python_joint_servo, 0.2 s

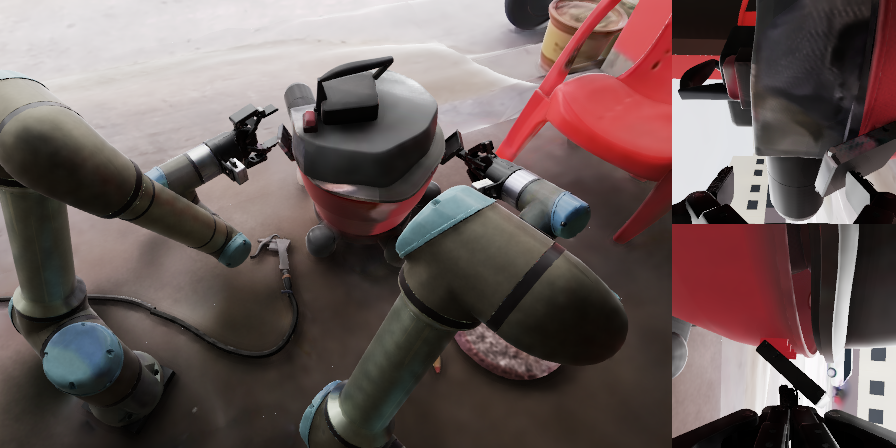R joints 65 -63 110 -180 -26 46, 712 -224 254, 65 69 -31, 22 23 95, 0. L joints 71 -67 133 -247 -99 -90, 586 193 315, 88 -48 1, 0 0 -100, 87. Camera -73 -208 975, 55 21 -81, 36 -93 0
right.servo_j([1.129, -1.108, 1.921, -3.134, -0.451, 0.807])
right.gripper.move(0.000)
left.servo_j([1.239, -1.163, 2.315, -4.312, -1.733, -1.566])
left.gripper.move(0.087)

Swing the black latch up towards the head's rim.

left.servo_j([1.233, -1.165, 2.312, -4.305, -1.727, -1.566])
left.gripper.move(0.088)
